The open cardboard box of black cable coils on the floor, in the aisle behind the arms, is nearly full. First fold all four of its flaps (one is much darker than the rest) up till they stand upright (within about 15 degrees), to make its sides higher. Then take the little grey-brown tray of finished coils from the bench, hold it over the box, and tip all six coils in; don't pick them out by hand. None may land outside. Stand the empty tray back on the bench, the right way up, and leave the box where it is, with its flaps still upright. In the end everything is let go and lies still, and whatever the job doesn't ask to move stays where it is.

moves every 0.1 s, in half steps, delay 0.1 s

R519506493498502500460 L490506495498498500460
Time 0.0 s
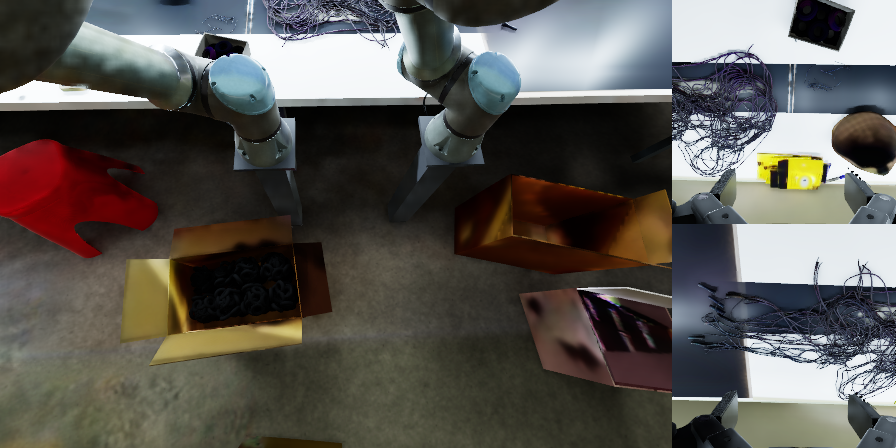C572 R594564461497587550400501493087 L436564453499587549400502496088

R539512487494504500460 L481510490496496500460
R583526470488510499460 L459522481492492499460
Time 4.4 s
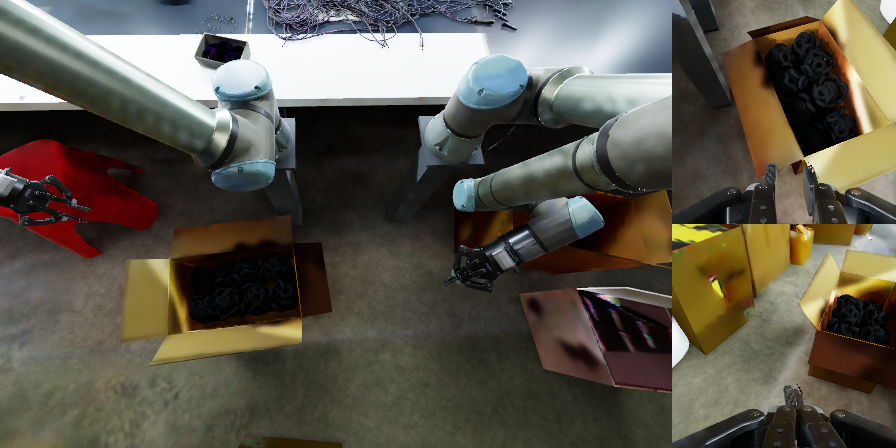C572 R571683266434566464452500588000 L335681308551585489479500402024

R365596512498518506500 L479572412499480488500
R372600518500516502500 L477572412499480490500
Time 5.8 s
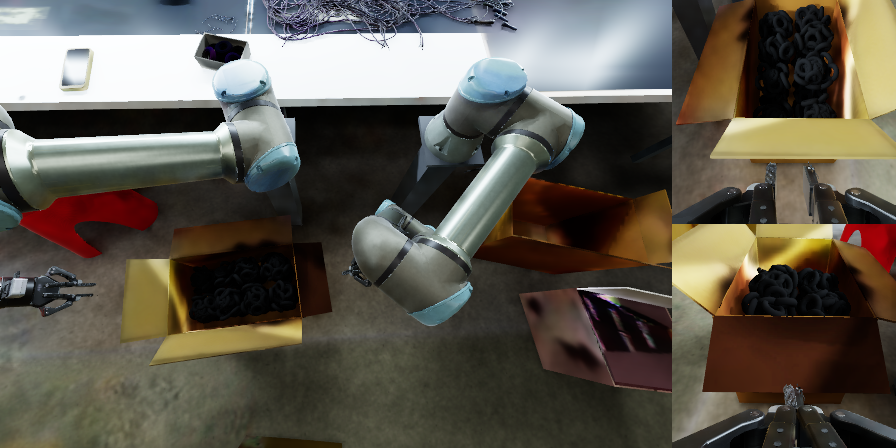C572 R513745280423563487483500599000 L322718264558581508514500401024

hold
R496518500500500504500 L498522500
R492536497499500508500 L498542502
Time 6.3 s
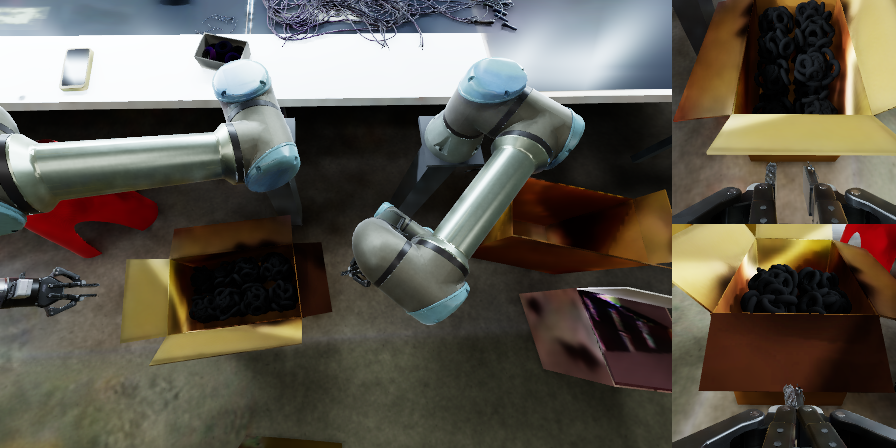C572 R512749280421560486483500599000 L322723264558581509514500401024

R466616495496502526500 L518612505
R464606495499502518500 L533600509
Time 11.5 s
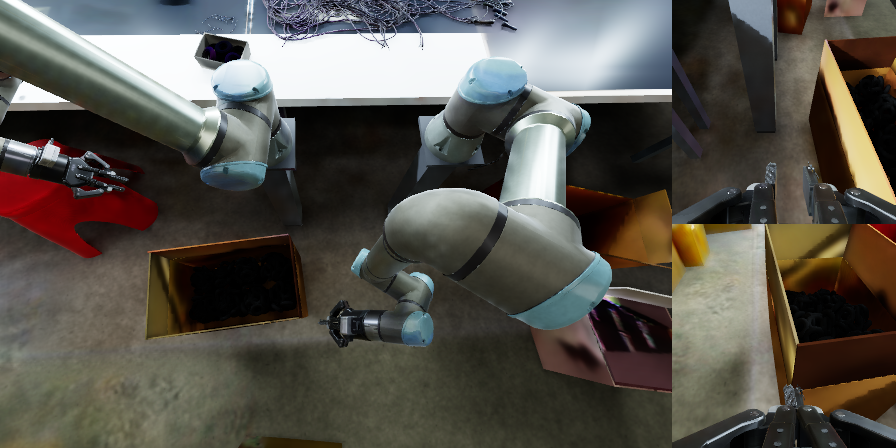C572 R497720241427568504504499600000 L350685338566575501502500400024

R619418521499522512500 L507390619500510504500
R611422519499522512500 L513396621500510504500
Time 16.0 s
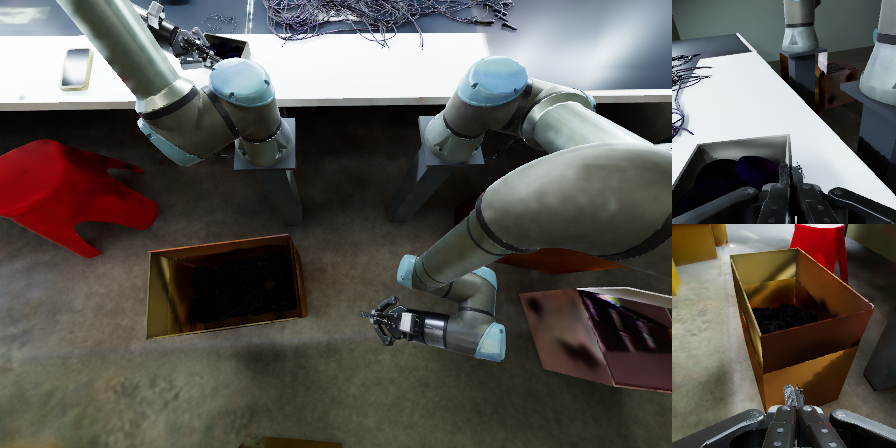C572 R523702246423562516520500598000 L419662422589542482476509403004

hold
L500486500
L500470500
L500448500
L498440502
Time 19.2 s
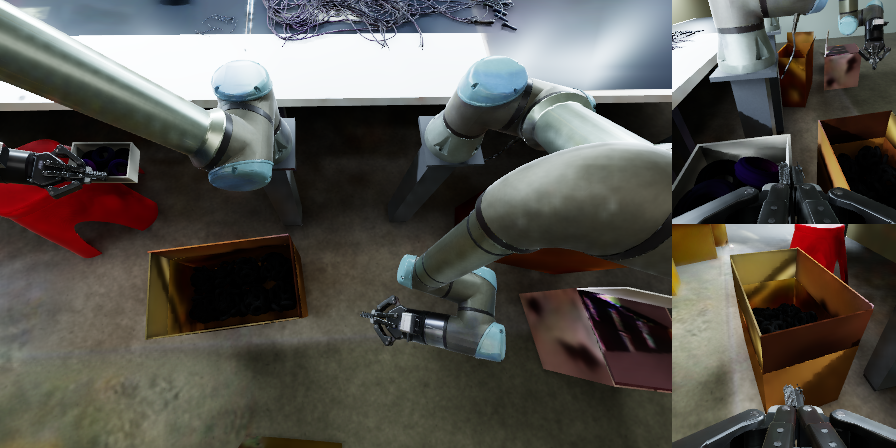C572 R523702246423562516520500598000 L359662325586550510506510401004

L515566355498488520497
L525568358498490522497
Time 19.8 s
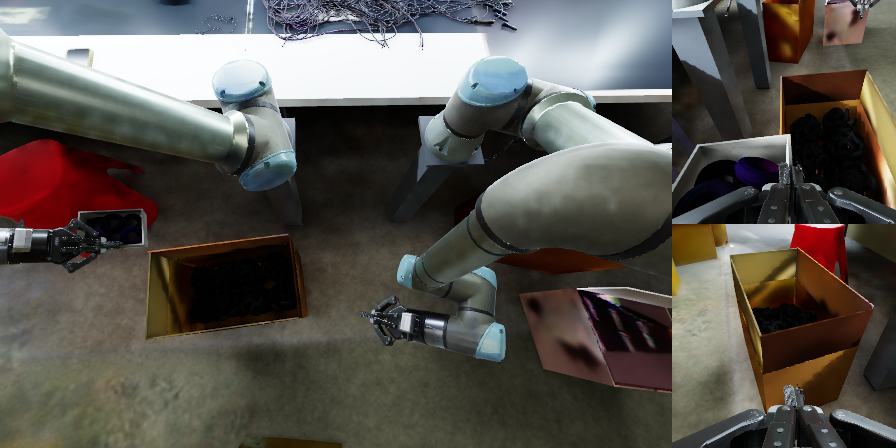C572 R523702246423562516520500598000 L364681286571568516514509401004

L544578369496498524497
L550584373496498526497
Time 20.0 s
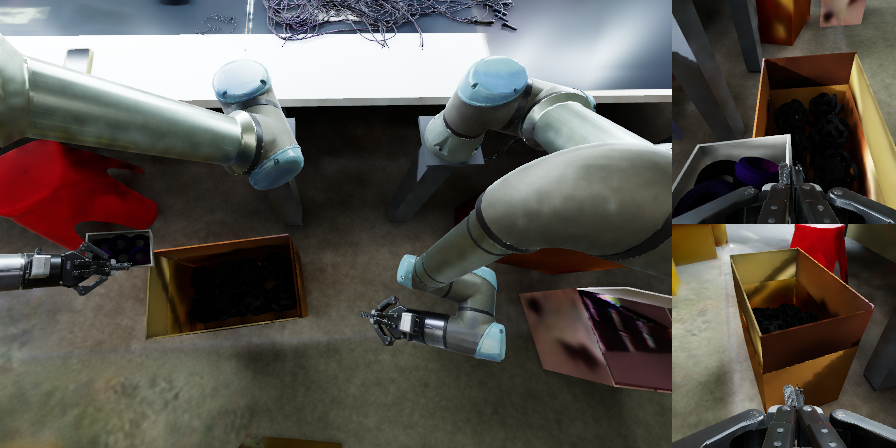C572 R523702246423562516520500598000 L368688273566574516514509401004

L552586376496500530497
L551594410493500544497
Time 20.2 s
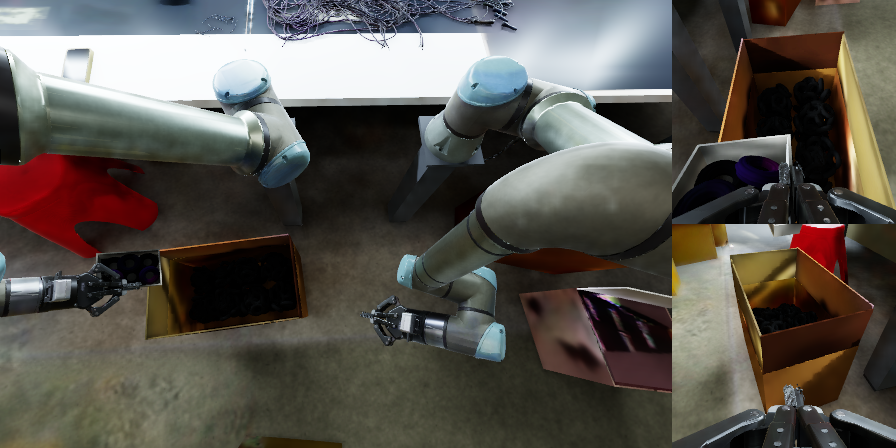C572 R523702246423562516520500598000 L372695261559580515514508401004

L547600441489500559497
L536594481487500569497
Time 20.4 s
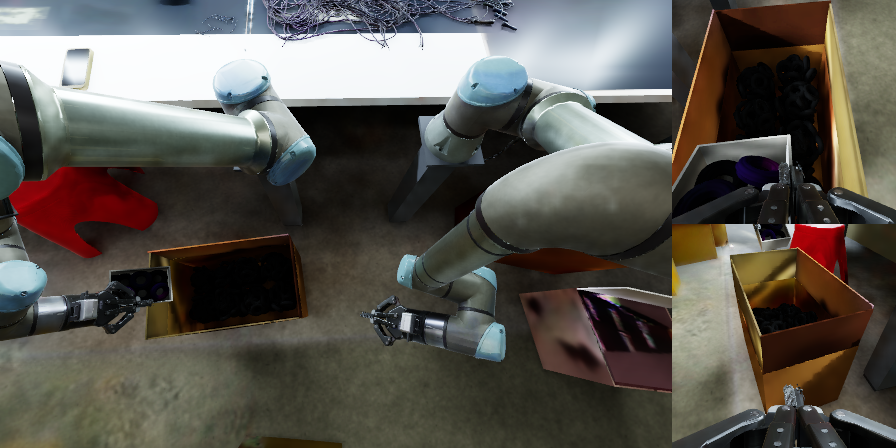C572 R523702246423562516520500598000 L377704253546588513512508401004

L525582494486500571497
L518570505487500569497
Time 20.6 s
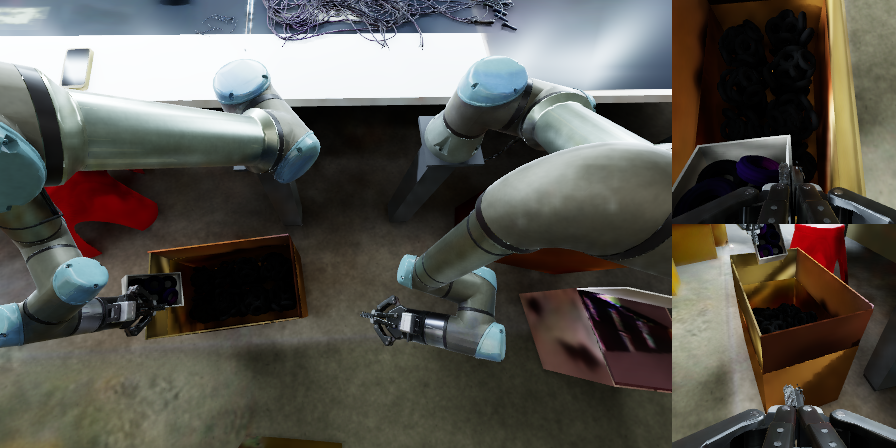C572 R523702246423562516520500598000 L380713251525596509511506401004

L518566503489500569497
L516558505489500567497
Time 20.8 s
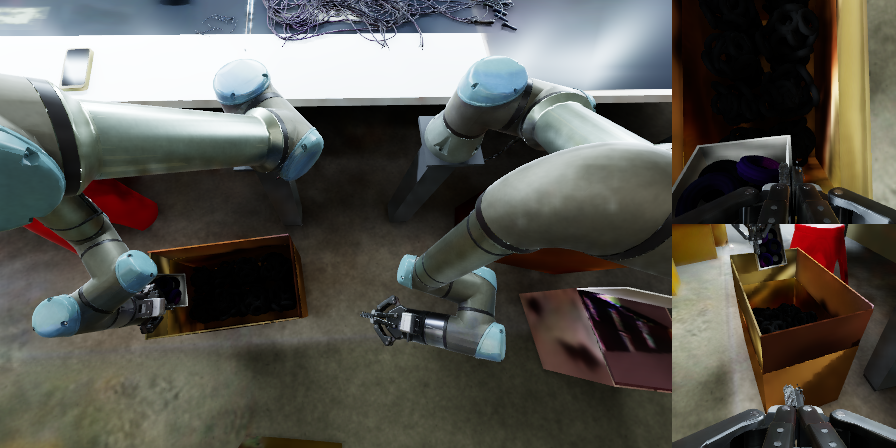C572 R523702246423562516520500598000 L381719252503600504510504401004

L516550505489500565497
L516540505489500563497
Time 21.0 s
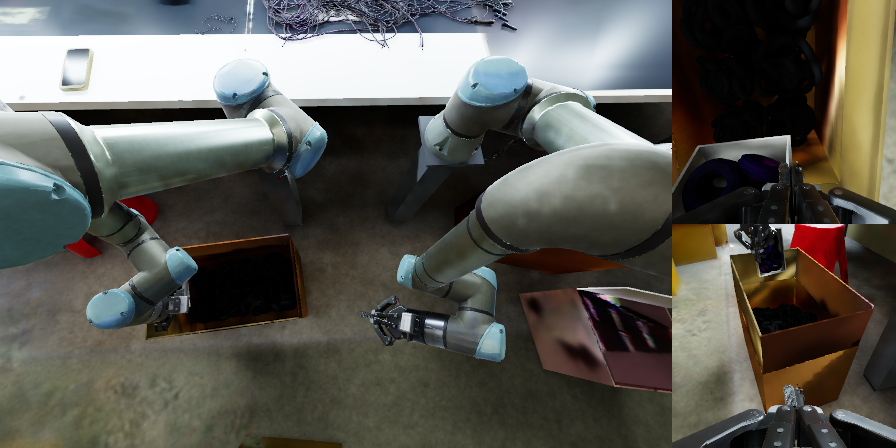C572 R523702246423562516520500598000 L382724252481598500509502400004

L518532505489500563497
L518518505489500561497
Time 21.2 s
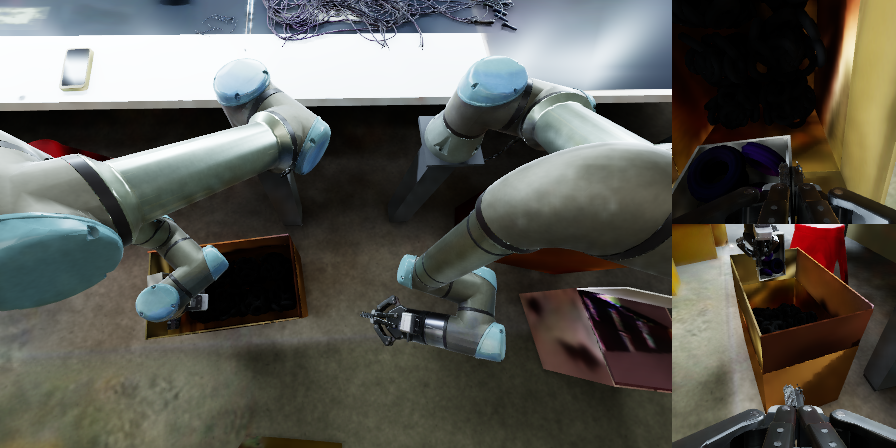C572 R523702246423562516520500598000 L384727252461592497509500400004

L517504507489500559497
L516486505490500555497
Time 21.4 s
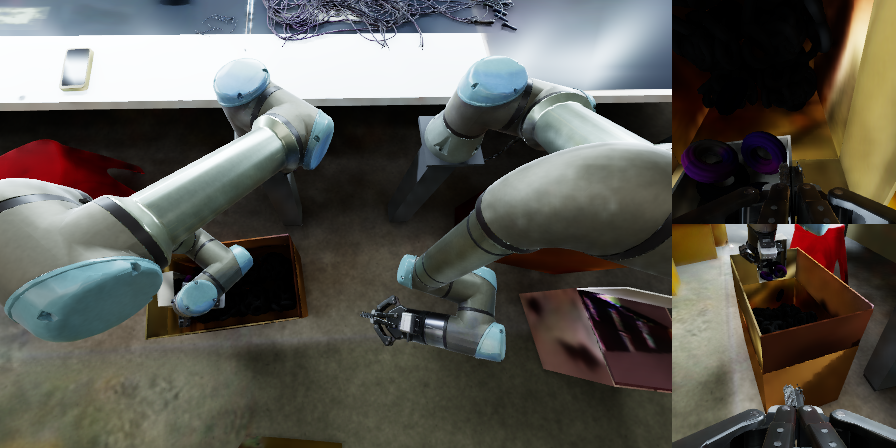C572 R523702246423562516520500598000 L385729252444582494509499400004

L516474505490500553497
L516458505490500549497
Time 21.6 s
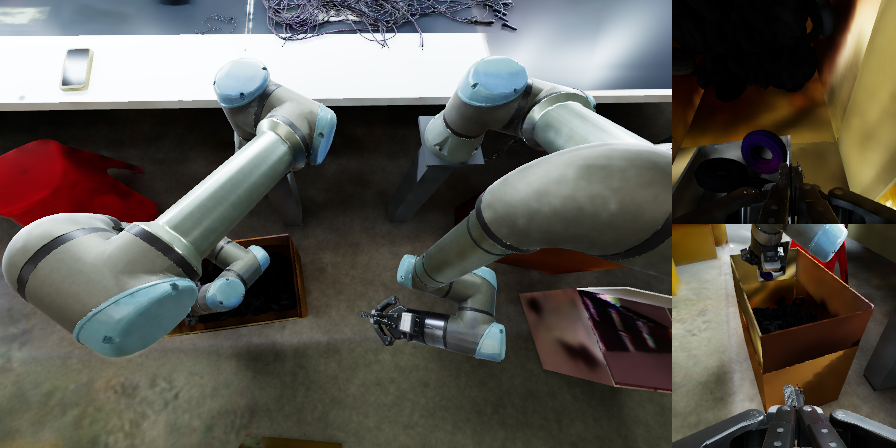C572 R523702246423562516520500598000 L386727253430571491510497401004

L516450505490500545497
L514432505493500542497
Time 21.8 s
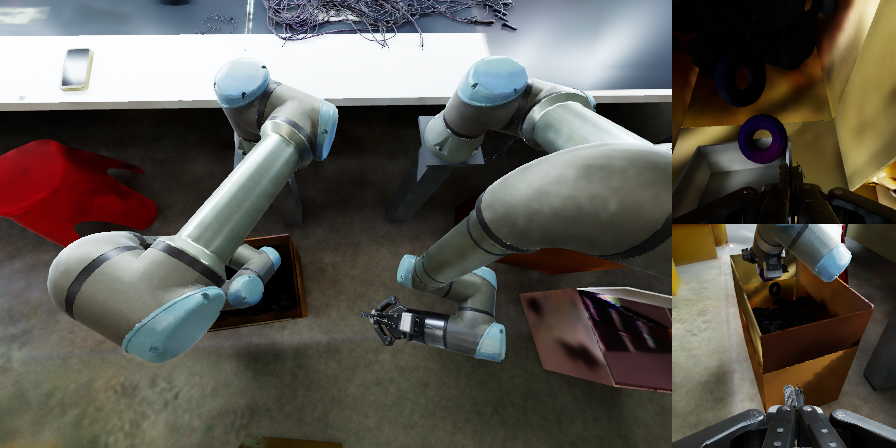C572 R523702246423562516520500598000 L388723253420558489510495401004

L514422503493500542497
L512424503495500534497
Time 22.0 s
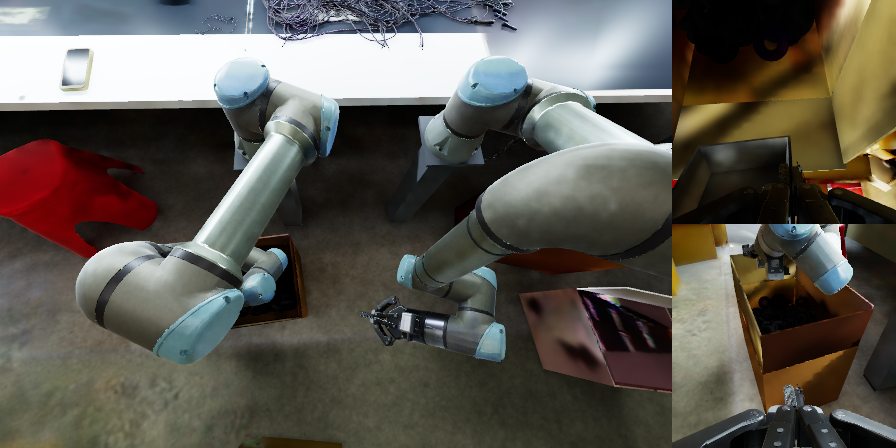C572 R523702246423562516520500598000 L389717253412547487511494401004

L512438503496500526497
L506466502499500512497
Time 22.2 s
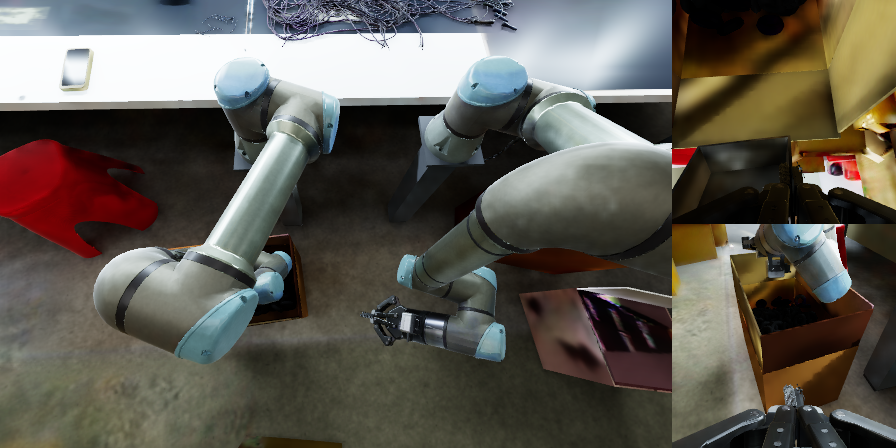C572 R523702246423562516520500598000 L390710254408537487512493401004

L504486500498500506497
hold
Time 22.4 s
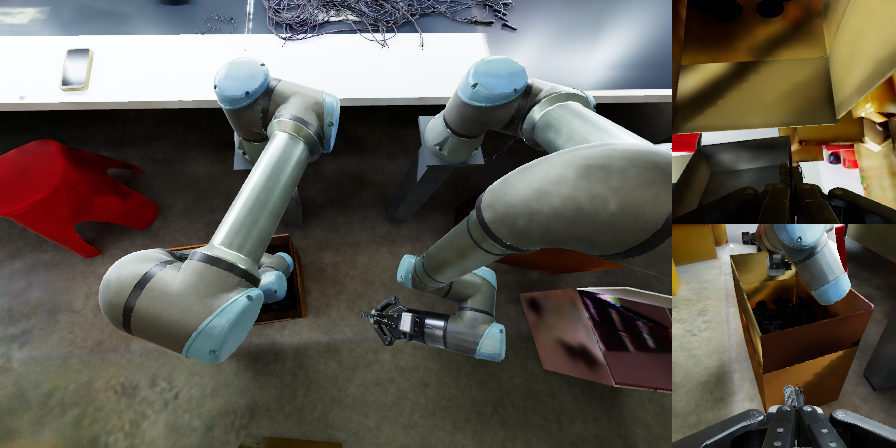C572 R523702246423562516520500598000 L391707254407533487512493401004

hold
hold
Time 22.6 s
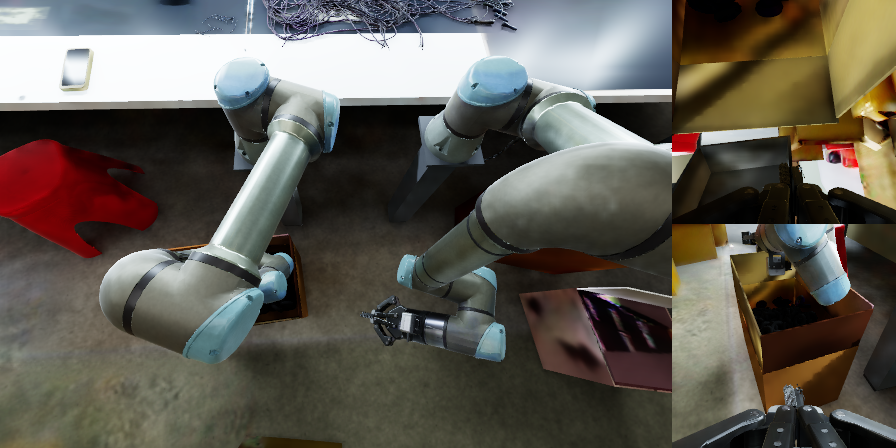C572 R523702246423562516520500598000 L391707254407533486512493401004

hold
L494494500503500492497
L490488499503500482497
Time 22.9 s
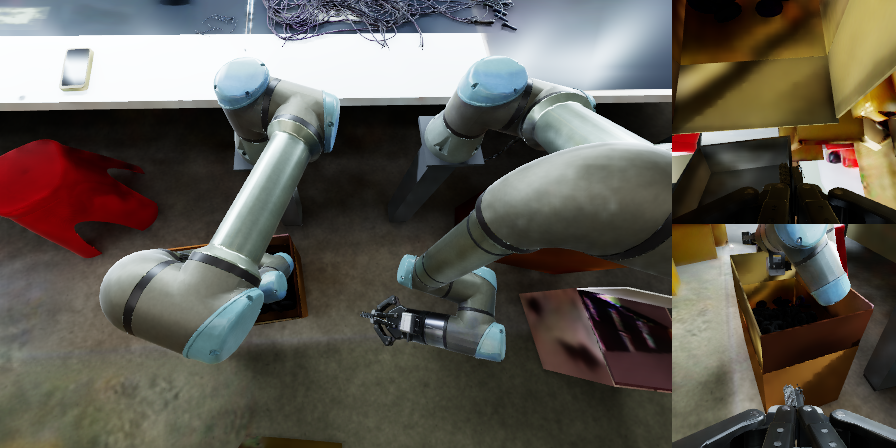C572 R523702246423562516520500598000 L391707254407533486512493401004

L476472496507500462497
L470462494508502448497
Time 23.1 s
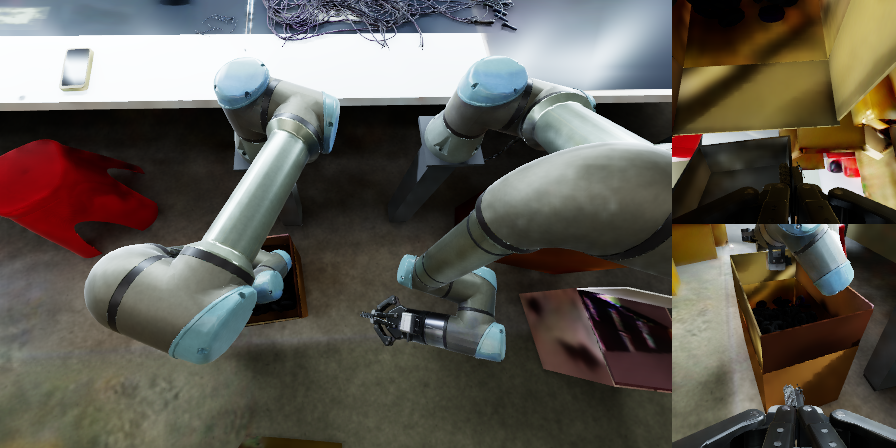C572 R523702246423562516520500598000 L389706254409540487512494401004

L460450493511502437497
L460448493511500433497
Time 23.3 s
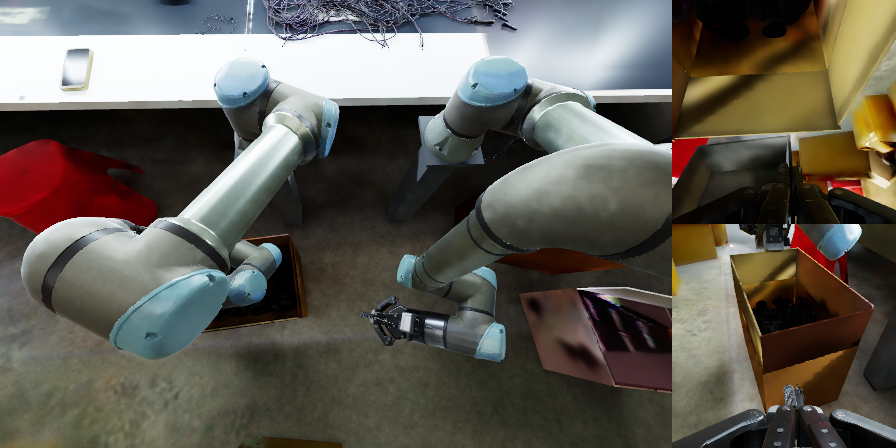C572 R523702246423562516520500598000 L387702253418556489510496401004

L455440509511500431497
L452434524511500431497
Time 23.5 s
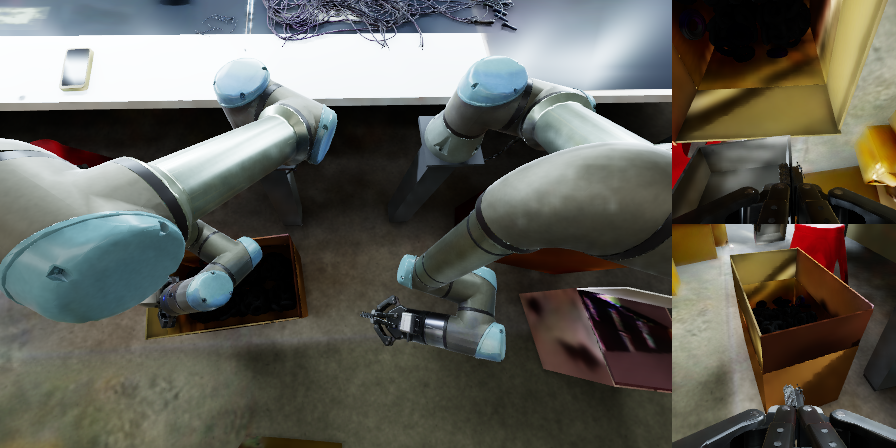C572 R523702246423562516520500598000 L383698253432573492509497400004

L445426566511500439497
L440420596510500445497
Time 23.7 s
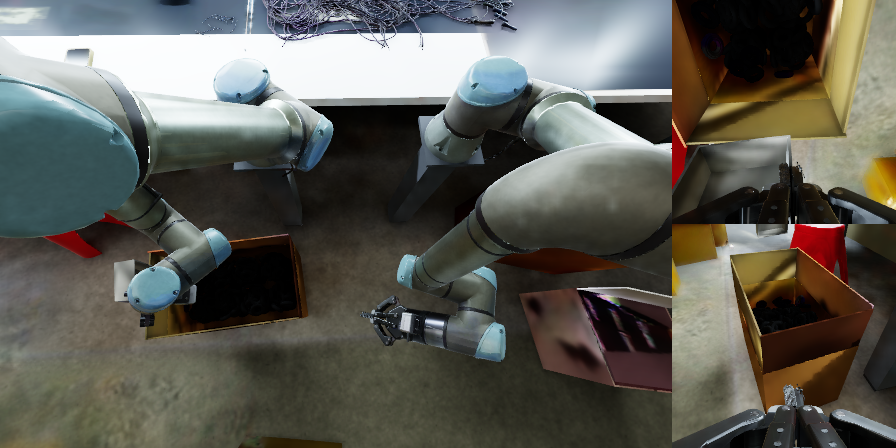C572 R523702246423562516520500598000 L378692256450586495509499400004

L442422622508500450497
L444422624508502452497
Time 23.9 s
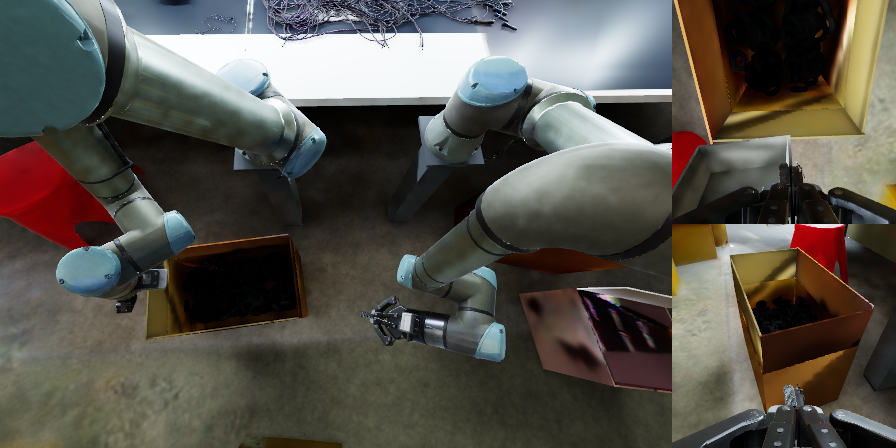C572 R523702246423562516520500598000 L373685266466594498509501400004

L448428628508504454497
L450428629508504454497
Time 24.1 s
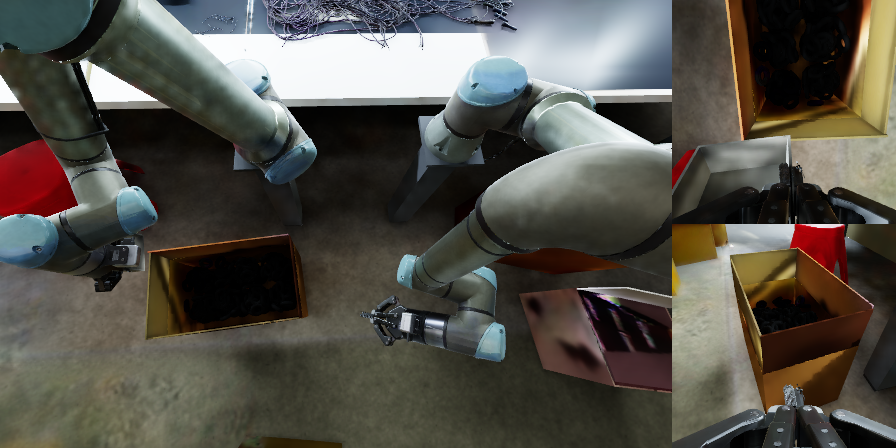C572 R523702246423562516520500598000 L368678277481598501508503400004

L456432633506506454497
L461432635506508454497
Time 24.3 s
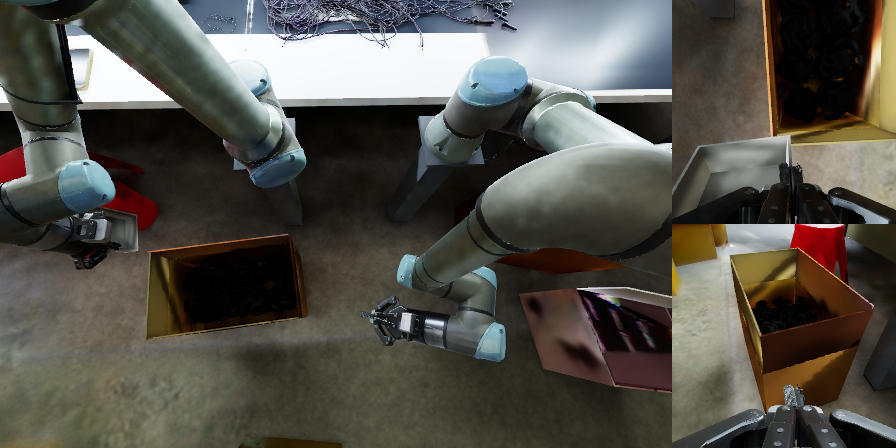C572 R523702246423562516520500598000 L364672289496600504507504400004

L469436640505510456497
L473436642505510456497
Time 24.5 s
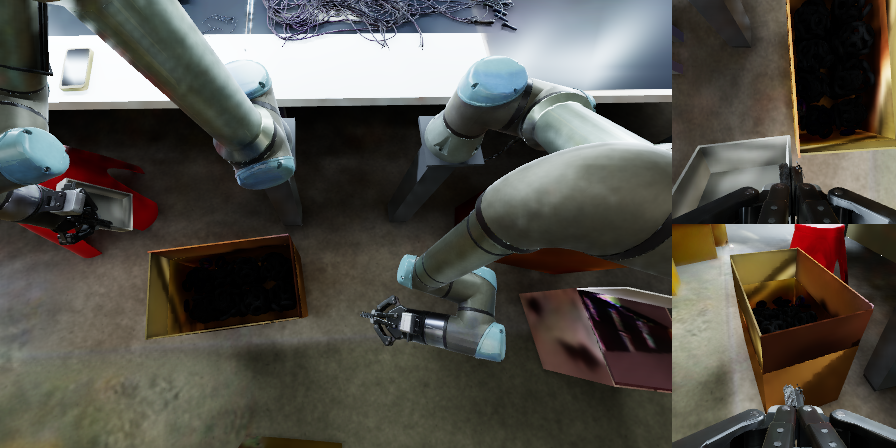C572 R523702246423562516520500598000 L361666302511599506505505400004

L481440645503512456497
L487442645503512456497
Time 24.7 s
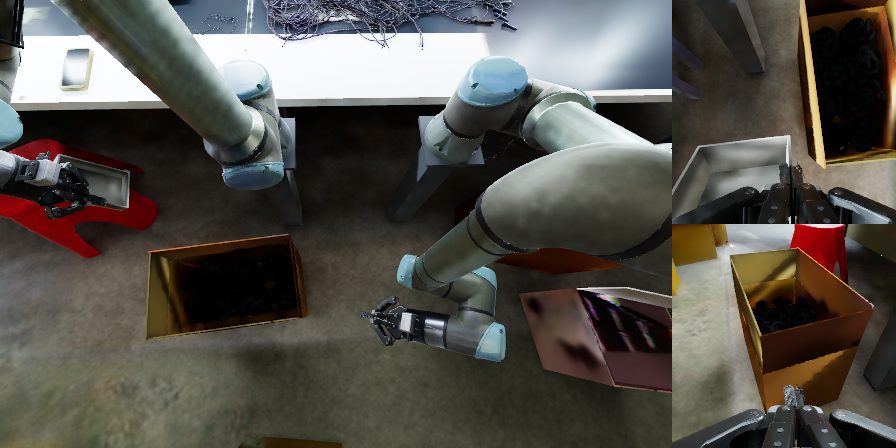C572 R523702246423562516520500598000 L359660315525597507503506400004

L499448646501514458497
L505450649501514458497
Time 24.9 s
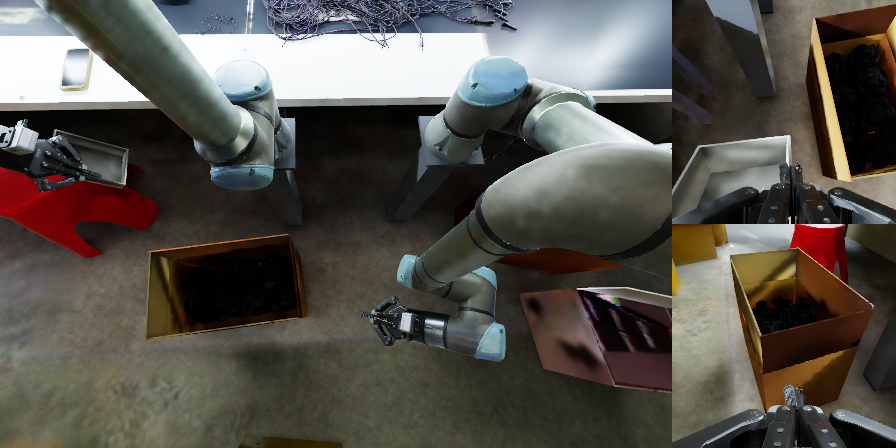C572 R523702246423562516520500598000 L358655329539592506499507400004

L514454650501514460497
L520458650501514460497
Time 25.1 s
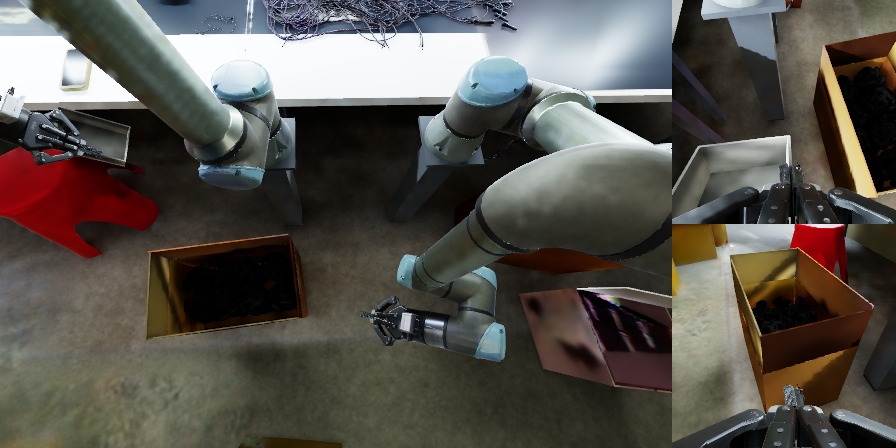C572 R523702246423562516520500598000 L359650342551586504496508400004

L535462647499514460497
L541464646497516460497
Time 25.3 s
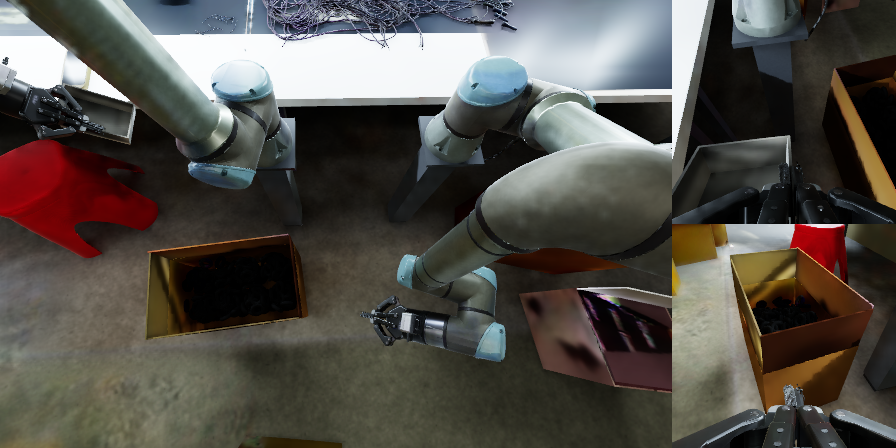C572 R523702246423562516520500598000 L361647356562579502492509401004

L555470643497514462497
L561472641497514464497
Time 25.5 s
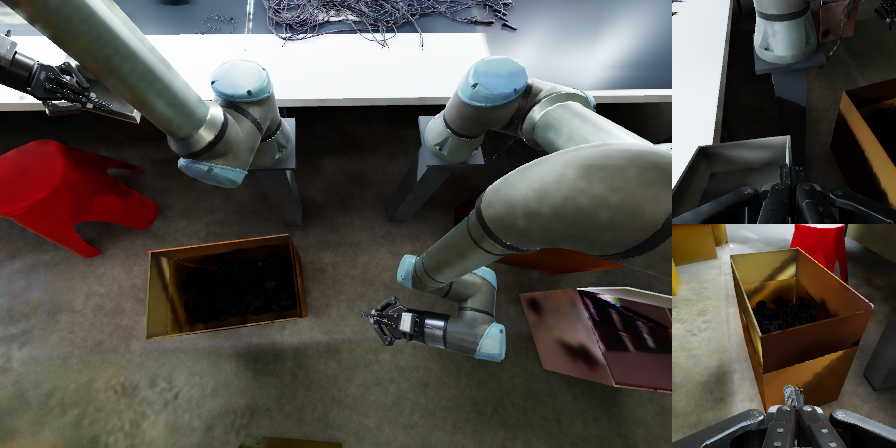C572 R523702246423562516520500598000 L365643369571570498489509401004

L576480636495514465497
L582484633494514467497
